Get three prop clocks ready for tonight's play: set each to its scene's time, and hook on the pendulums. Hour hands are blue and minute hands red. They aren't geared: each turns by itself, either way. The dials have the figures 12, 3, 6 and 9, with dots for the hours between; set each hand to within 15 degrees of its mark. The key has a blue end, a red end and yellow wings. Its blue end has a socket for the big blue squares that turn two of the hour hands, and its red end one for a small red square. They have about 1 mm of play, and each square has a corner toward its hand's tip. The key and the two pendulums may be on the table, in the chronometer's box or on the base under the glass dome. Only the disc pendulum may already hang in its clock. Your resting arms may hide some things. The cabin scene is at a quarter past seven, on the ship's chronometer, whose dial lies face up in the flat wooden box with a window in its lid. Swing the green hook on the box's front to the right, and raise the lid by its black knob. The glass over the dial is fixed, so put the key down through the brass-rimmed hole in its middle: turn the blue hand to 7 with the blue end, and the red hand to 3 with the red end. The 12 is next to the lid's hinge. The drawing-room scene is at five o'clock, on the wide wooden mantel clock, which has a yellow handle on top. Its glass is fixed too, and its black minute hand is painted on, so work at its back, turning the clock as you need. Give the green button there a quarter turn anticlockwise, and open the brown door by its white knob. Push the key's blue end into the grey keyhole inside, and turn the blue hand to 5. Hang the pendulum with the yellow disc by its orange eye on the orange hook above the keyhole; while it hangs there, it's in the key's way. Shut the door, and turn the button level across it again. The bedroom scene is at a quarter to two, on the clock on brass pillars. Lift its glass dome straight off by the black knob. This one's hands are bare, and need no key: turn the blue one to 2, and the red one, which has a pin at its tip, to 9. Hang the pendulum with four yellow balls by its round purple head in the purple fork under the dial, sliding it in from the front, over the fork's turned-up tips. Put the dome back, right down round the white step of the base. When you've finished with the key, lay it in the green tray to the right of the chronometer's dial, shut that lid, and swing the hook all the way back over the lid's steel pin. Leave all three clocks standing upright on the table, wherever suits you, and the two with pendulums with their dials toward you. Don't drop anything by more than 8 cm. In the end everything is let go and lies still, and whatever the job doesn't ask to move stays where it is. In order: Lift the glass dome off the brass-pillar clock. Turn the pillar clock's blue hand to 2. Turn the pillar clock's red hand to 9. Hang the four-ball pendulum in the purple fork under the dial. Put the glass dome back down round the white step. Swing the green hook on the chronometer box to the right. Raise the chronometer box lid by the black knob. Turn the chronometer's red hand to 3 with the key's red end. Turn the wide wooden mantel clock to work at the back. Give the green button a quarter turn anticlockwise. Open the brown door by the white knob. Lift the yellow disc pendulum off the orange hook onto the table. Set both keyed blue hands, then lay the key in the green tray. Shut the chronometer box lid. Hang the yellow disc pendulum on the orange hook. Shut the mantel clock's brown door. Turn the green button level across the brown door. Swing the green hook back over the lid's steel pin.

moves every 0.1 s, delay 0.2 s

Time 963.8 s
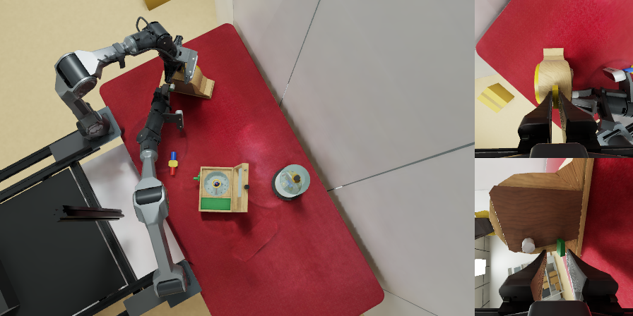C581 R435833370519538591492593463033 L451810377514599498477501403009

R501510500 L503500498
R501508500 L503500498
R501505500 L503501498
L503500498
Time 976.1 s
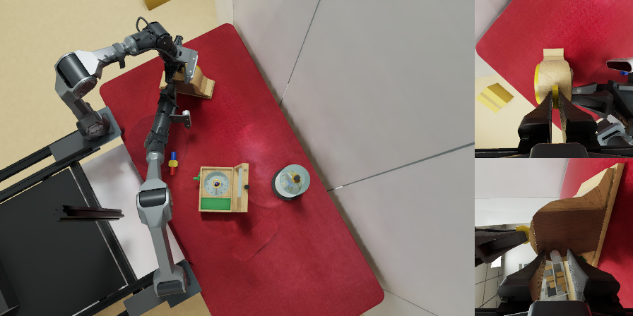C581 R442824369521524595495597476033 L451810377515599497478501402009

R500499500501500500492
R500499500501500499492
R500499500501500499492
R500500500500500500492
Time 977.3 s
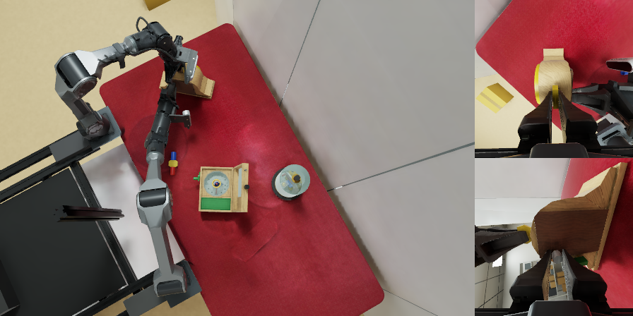C581 R442823369521523595496597478018 L451810377515599497478501402009

R501498493500498500500
R502495486501497500500
R504496480501496500500
R504496478501496500500
R507496479501496501500 L497500504
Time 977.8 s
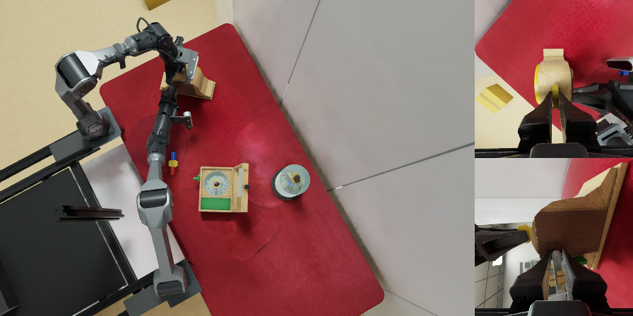C581 R444823366519522596497597478018 L452810376516599496478500403009

R509497479501496502500 L497500505
R512497480500496503500 L497500504
R515497480500496503500 L497500504
R517497483500497503500 L498500504
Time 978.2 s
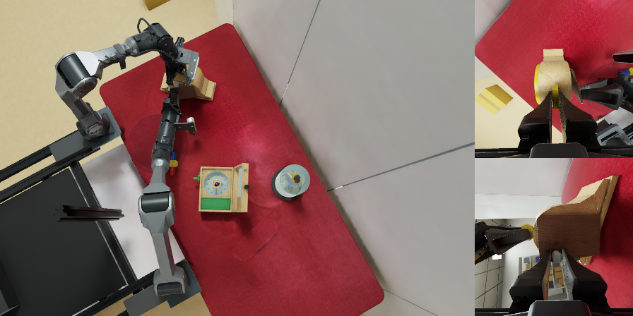C581 R445823360513522597501597478018 L453810376516599496478500403009

R518497485501498503500 L498500503
R518497488 L498500503
R518498490500500503500 L498500503
R518499491 L498500503
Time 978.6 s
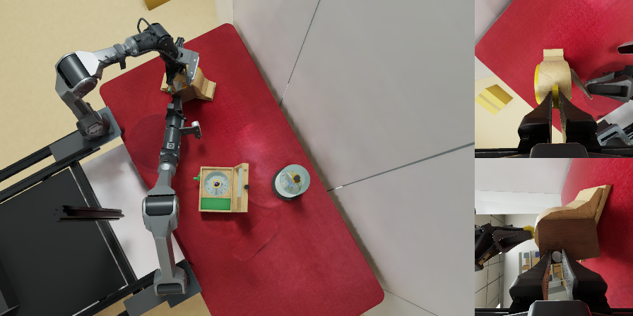C581 R447823357508522597502597478018 L453810376516599496478500403009

R519500491499501503500 L498500503
R520501491499502503500 L498500503
R522502491499502503500 L498500502
R521502493499503502500 L498500502
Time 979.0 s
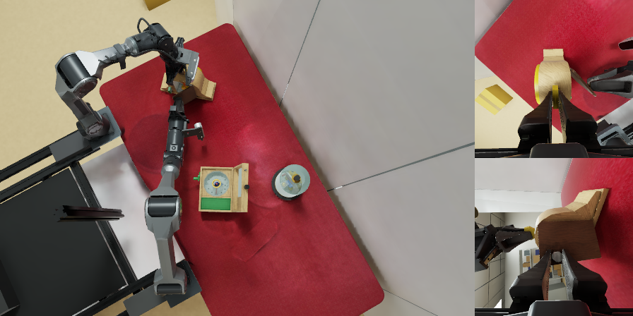C581 R448823355505522597502598478018 L453810376516599496478500403009

R519502494499503502500 L498500502
R517502494499504502500 L498500502
R516502495499504503500 L498500501
R515502495499504503500
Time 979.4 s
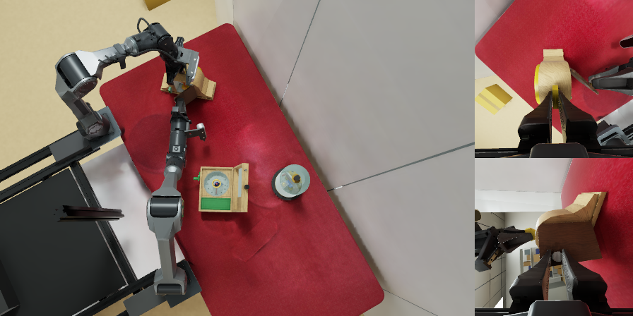C581 R450823354503521598502598478018 L453810376516599496479500402009

R515502495498503503500
R513502496498503502500
R511502497499503502500
R509502498
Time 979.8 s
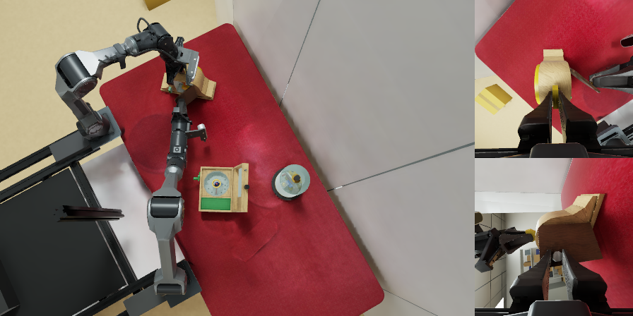C581 R451823354504522598501598478018 L453810376516599496479500402009

R507501499
R504501499 L498500499
R502501500 L498500499500503501492
L498500498500503502492
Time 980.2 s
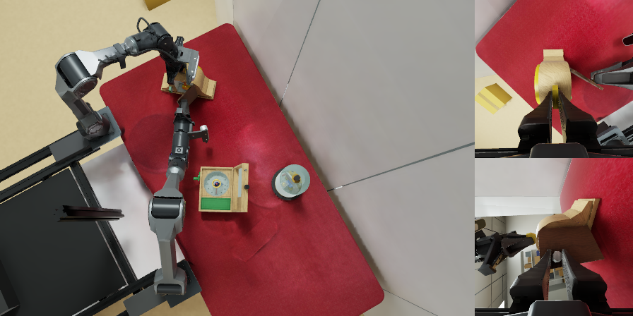C581 R453823353505522597499598478018 L453810376517599497481500402009

R498501500 L498500498500503502492
R496501501 L498500498500503501492
R496501501 L498500498500503501492
R496501501
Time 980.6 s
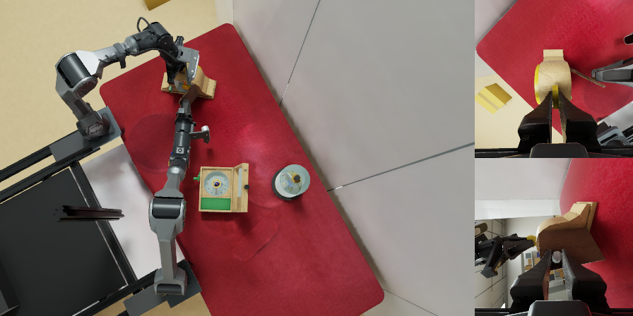C581 R455823353507522597498597478017 L453810377517599497481500402009

R496501501
R496501501
R496500501
R497500501
R497500501
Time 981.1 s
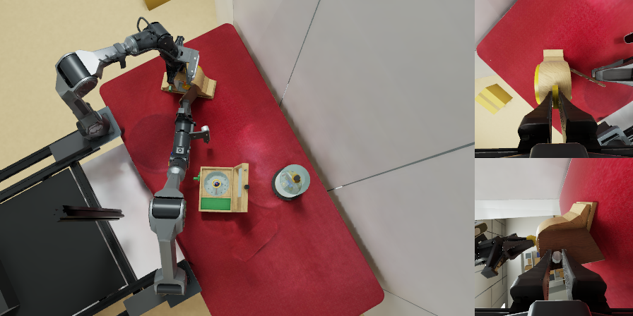C581 R455823353507522597498597478017 L453810377517599497480500402009

R497500501
R497500500
R498500500
R498500500
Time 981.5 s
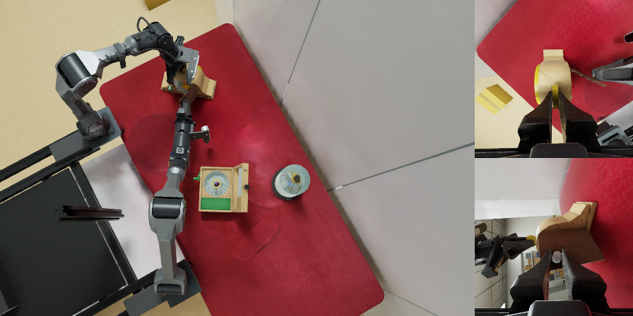C581 R455823353507523597498597478017 L453810377517599497479500402009

R498500500500499499514
R498500500500499499513
R498499501500499499507
R497494501
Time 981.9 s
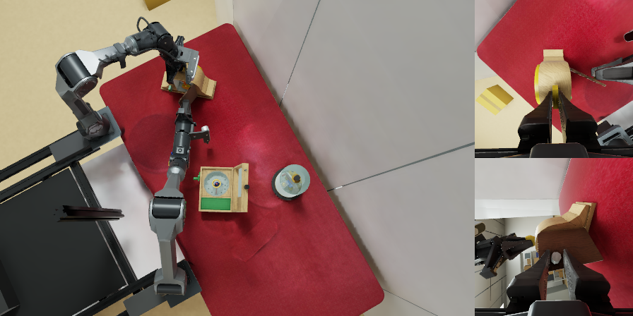C581 R455825352507524597499597476030 L453810377516599497477501403009

R497494501
R497495501
R498495501
R499495501
R501495486
R503494471
R502495474
R491497482501500501495
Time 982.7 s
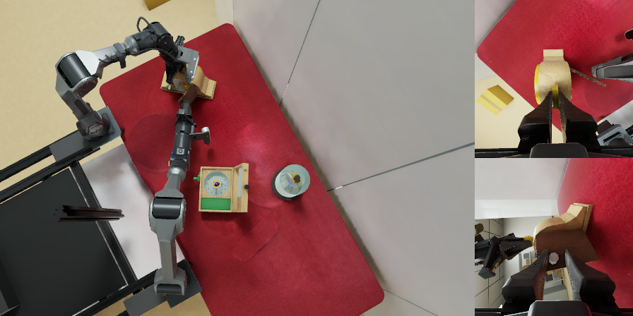C581 R455824350507524597499597476030 L453810377516599497477501403009

R480496488502500501495
R468498496501500501492
R460501504501500500492
R462503509500500500492
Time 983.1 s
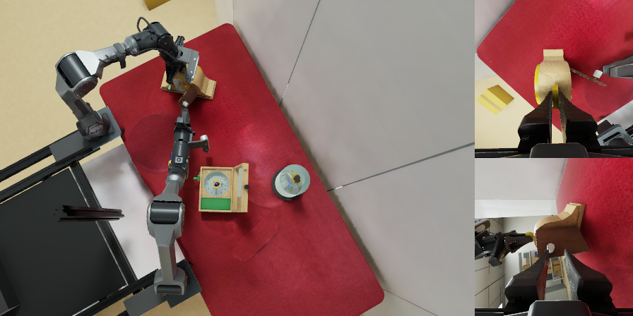C581 R452824344507525597499597475024 L453810377516599497477501403009

R479505521500500500492
R496507530499501500493
R511507530
R522507525
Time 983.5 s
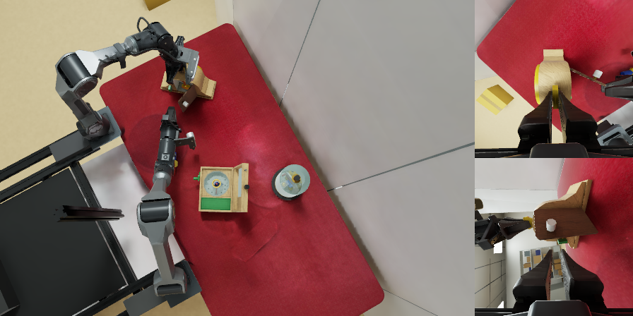C581 R441824349506523597499597477012 L453810377516599497478501403009

R532504513500501500500
R536500504
R536500499
R535501497
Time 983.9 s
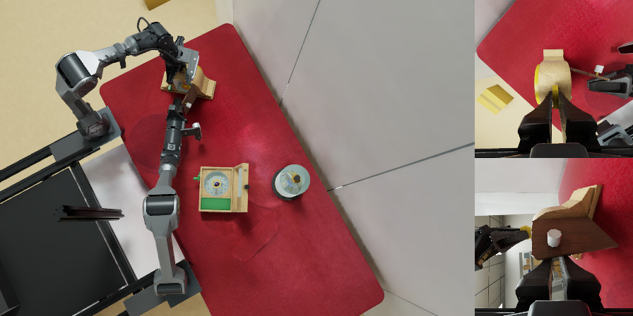C581 R448825356507523597499597477010 L453810377516599497478501403009

R530501497
R527501497
R524502496
R523502496
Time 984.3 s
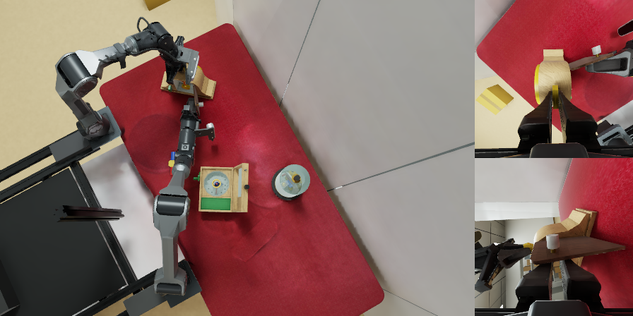C581 R461825355507523597499597477010 L453810377516599497478501402009

R515502498
R508501499
R488499496503503500500
R471497493506506500500
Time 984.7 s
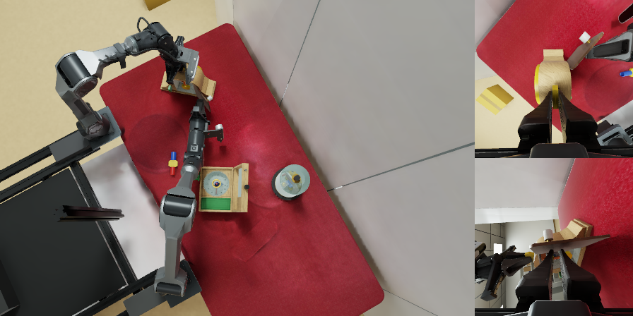C581 R468826355507523597499597477010 L453810377516599497478501402009

R470497492506506500500
R467499490506508500500
R466501488506510499500
R476502489505509499500
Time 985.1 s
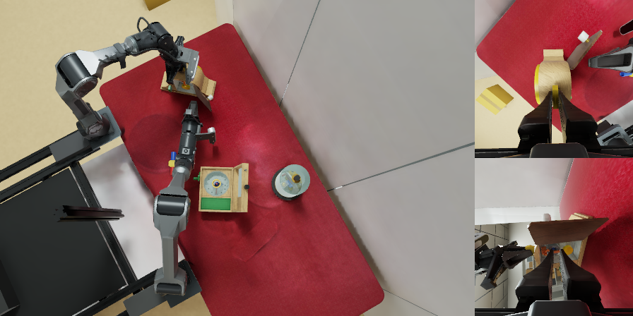C581 R460826353512519597498598481010 L453810377516599497478501402009

R486504492499503477500
R495505496492497456500
R502505497488495439500
R502504497486494434500
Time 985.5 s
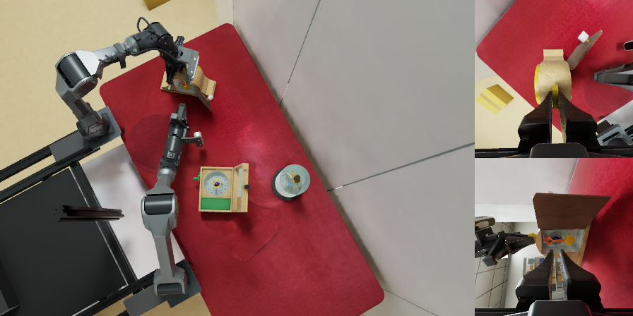C581 R452825351519514597510598484010 L453810377516599497478501402009

R502505497486494432500
R502505497485494432500
R502505498485494432500
R502505498485494432500
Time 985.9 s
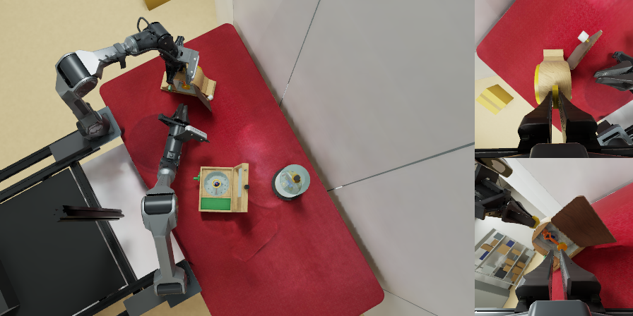C581 R452824351519513597579556477010 L453810377516599497478501402009

R500510506490496455507
R498515514494498477507
R498513512498500494500
R498513513499501499507
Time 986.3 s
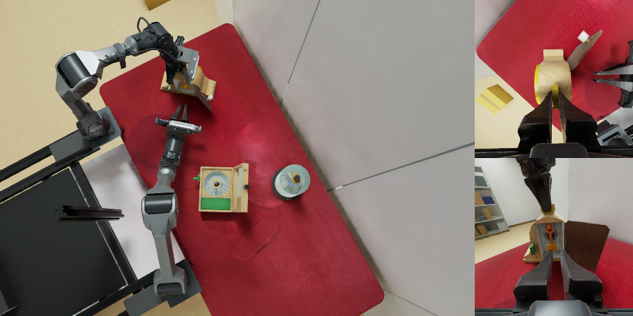C581 R451825352519512597598502480014 L453810377516599497478501402009

R498511513499501500507
R497511514
R496510509
R495508508500500501506
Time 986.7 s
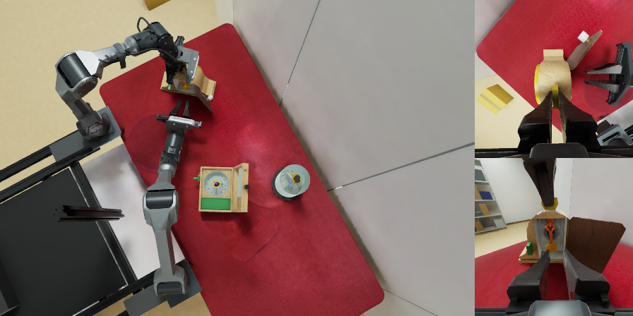C581 R452829356520512597598499480022 L453810377516599497478501402009

R495506508500500501506
R495505508
R495505508
R495505508
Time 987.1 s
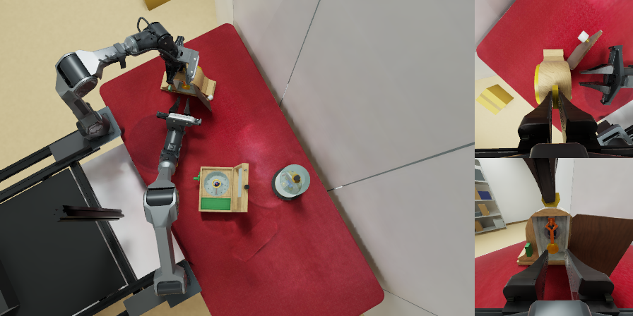C581 R451830360521512597598499479028 L453810377516599497478501402009

R495506508
R496506505
R496505502
R497504501
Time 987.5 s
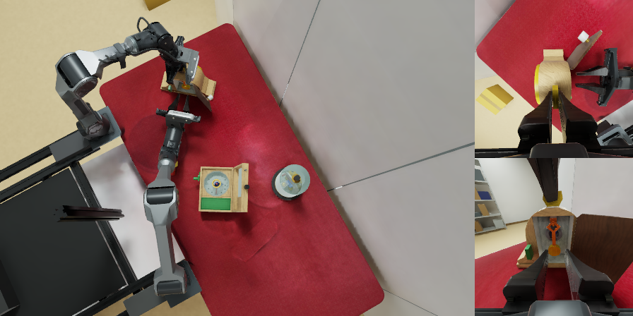C581 R451831362521512597598499479028 L453810377516599497478501402009

R497503501
R497503500
R497503500
R497503500
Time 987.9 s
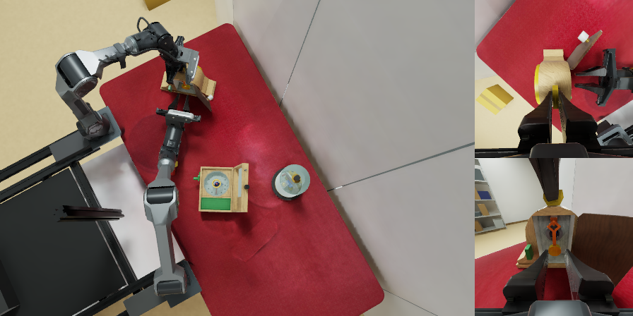C581 R450831362521512597598499479028 L453810377516599497478501402009

R498502500
hold
hold
hold
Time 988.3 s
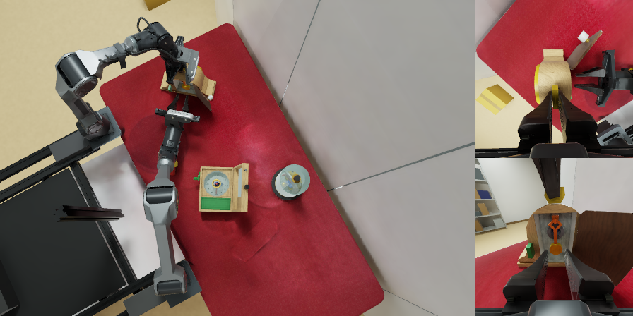C581 R450832362520513597598500479028 L453810377516599497478501402009

R503499508
R506499516501501500500
R506500514
R507501513
R507501512
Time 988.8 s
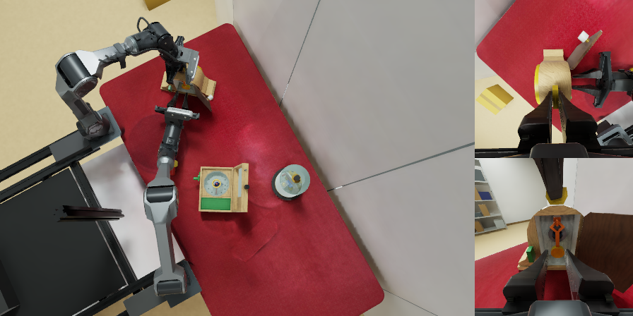C581 R449831365520512597598500480028 L453810377516599497478501402009

R507501513
R507500508
R507500507
R506500507
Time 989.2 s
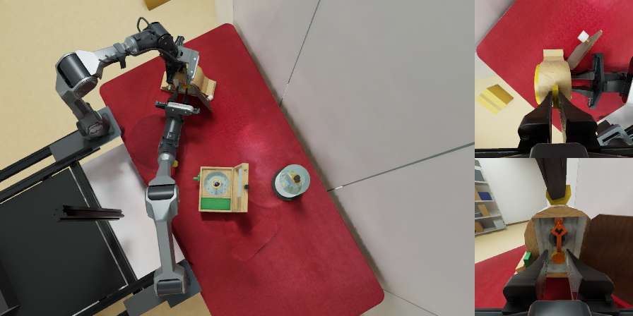C581 R450832370520511597598500480028 L453810377516599497478501402009

R506500507
R506499507
R507499507
R507499507
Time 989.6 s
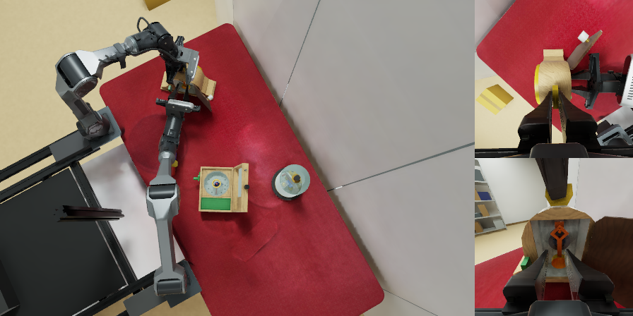C581 R450831372520512597598500480028 L453810377516599497478501402009

R506500504
R505500501
R505501500
R505501500
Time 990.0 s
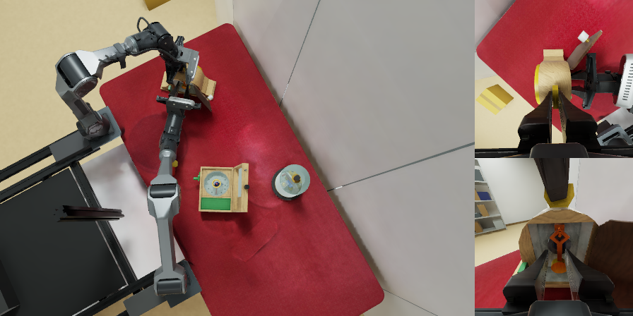C581 R451831374520512597598500480028 L453810377516599497478501402009

R505500500
R505500500
R504500500
R502499500
R502499500
R502499500
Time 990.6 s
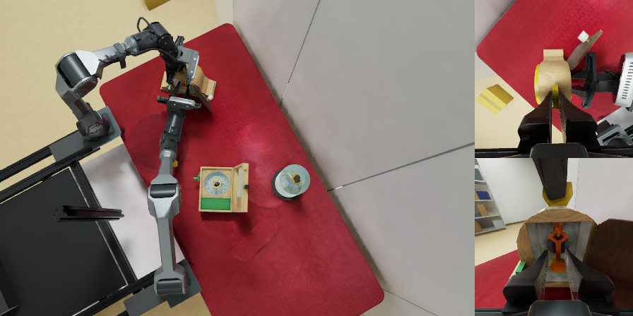C581 R451831374520512597598500479028 L453810377516599497478501402009

R502500500
R502499500
R502499500
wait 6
R502500499
R502500498
R502500498500500500472
R501499498500500500472
R498498499501500500486
R497499499500500500493
R497499499500500500493
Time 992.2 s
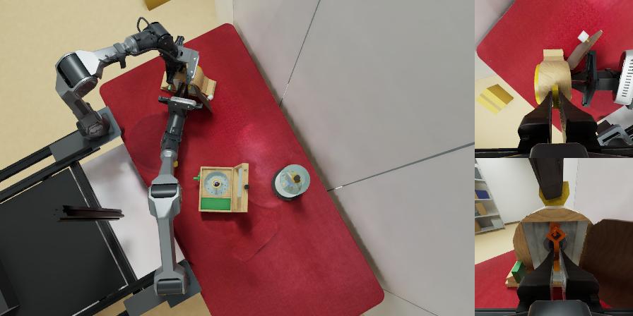C581 R452832374521512597598499479007 L453810377516599497478501402009

R497499499500500501493
R498500499
R497500499
R497500500
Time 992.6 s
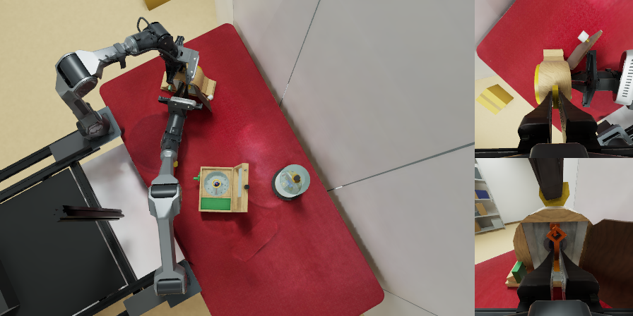C581 R452831374521512597598499479007 L453810377516599497478501402009

R498500500
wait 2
R499497500502500500493
R499494500503500499493
R499493500504500499493
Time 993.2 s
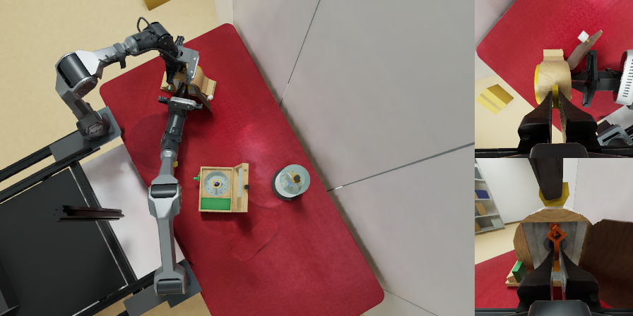C581 R452831374521512597598499479007 L453810377516599497478501402009

R499493500505499499493
R498495500504499499493
R498496500502499498493
R499496501
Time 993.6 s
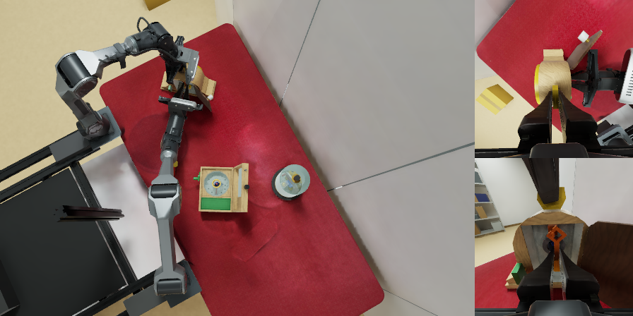C581 R453830373522510597598500478008 L453810377516599497478501402009

R499496501
R499496501
R499496501
R499497501
R500497501
R500497500
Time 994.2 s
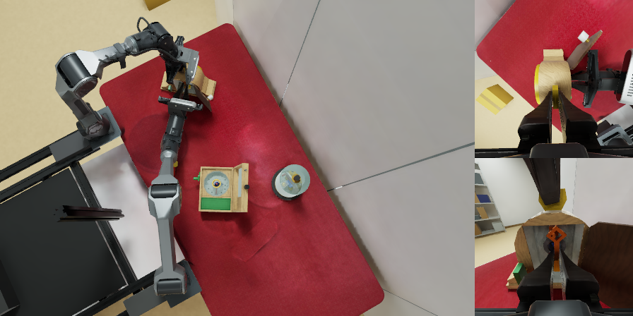C581 R452830373521509597598500479007 L453810377516599497478501402009

R500498500
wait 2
R500499500
R499500500
R499501500500499500493
R498502500
R498502498501499500493
R498503496502499501493
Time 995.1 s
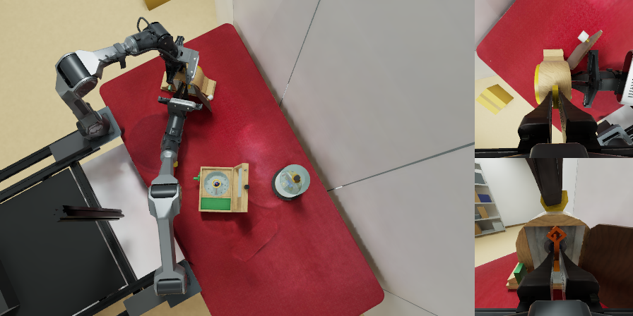C581 R452830373521508598598499479007 L453810377516599497478501402009

R498503495
R498502496502499501493
R499503496
R499503496502499500493
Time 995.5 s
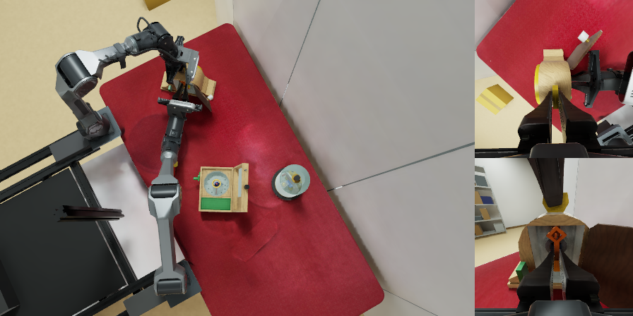C581 R452829372520505598598498480008 L453810377516599497478501402009

R499503497
R498504498
R498508499
R498509499497499502493
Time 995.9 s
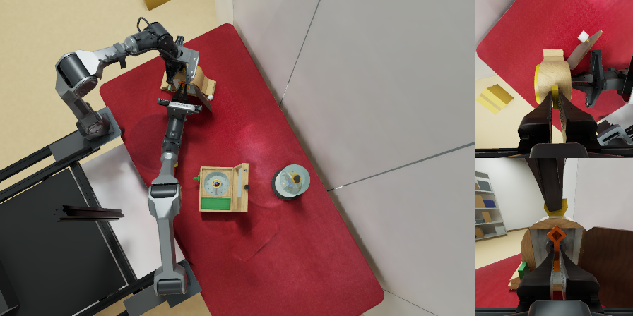C581 R451828372520500598598498480008 L453810377516599497478501402009

R498509499497499502493
R499510499497500502493
R499509499497500501493
R499508499497500501493
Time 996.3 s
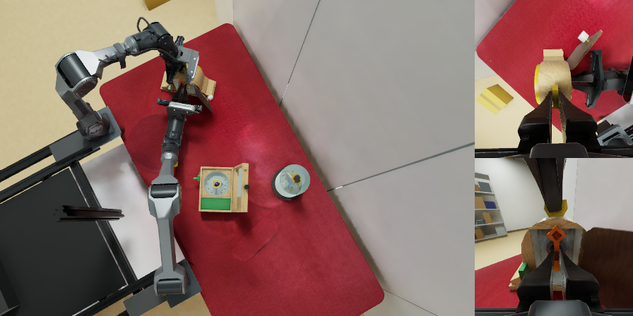C581 R451828371520500598598499480008 L453810377516599497478501402009

R500507499
R500505499
R501502500
hold
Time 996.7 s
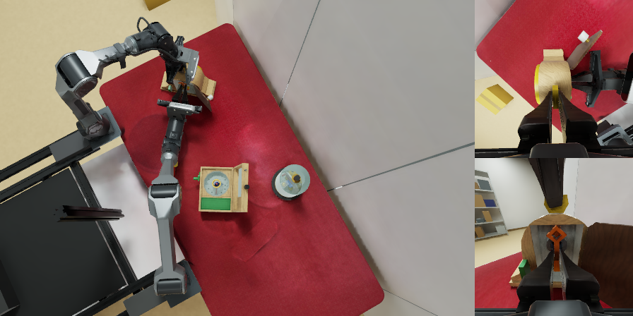C581 R451829371519502598598499481008 L453810377516599497478501402009

hold
hold
hold
R497497497
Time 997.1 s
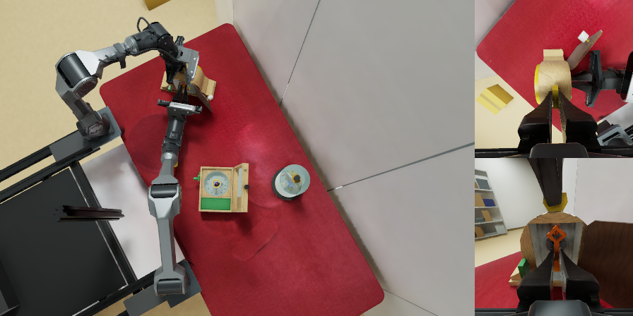C581 R451830371520503598598499480008 L453810377516599497478501402009

R495494493501499500493
R491496481500499500493
R487493471501498500493
R487492477495496502493
R488493486489494504493
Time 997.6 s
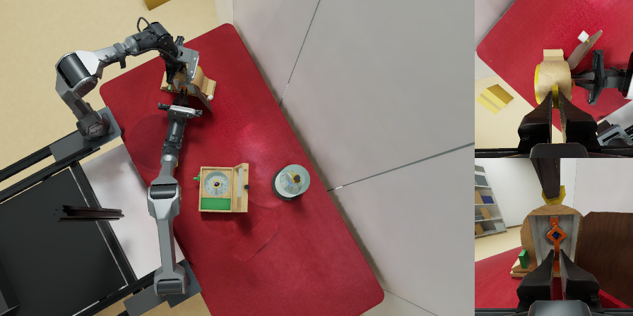C581 R451832367520507598598499480008 L453810377516599497478501402009

R489494491484492505493
R489498490481491506493
R490502485479492505493
R493504480478493505493
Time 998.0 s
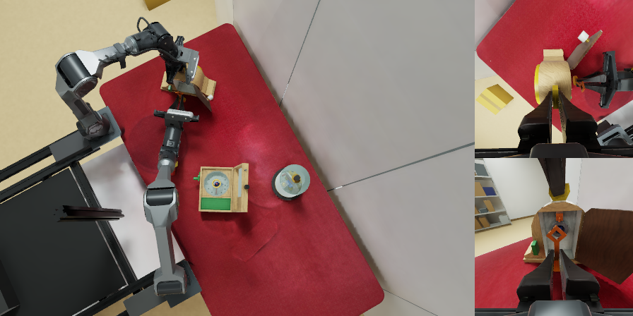C581 R446832361512524596599503487008 L453810377516599497478501402009

R494504475478493504493
R495504471478494504493
R496503466478494503493
R497502462477495503493
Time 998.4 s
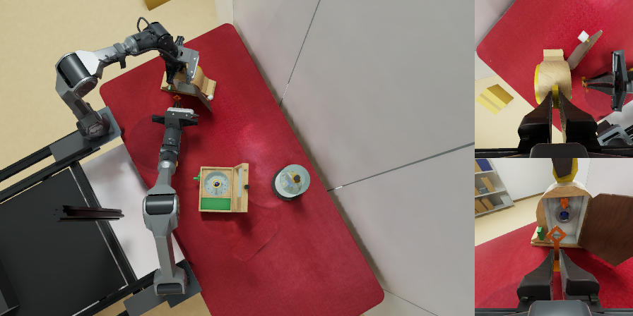C581 R445834354505545589599506492008 L453810377516599497478501402009

R499501458477496502493
R501501455477497502493
R502500468484497500493
R503499467485498500493
